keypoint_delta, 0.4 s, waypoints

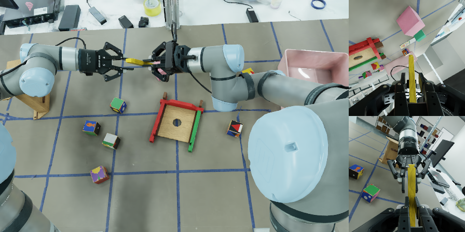R -122 603 474, -89 37 25, 5 -49 87, 14. L -184 620 484, 92 36 15, 5 -48 87, 28. Camera 801, -4 91 41, 100 4 0

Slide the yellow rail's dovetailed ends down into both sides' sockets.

R500500500501493512499506488 L445373455500503496500499504
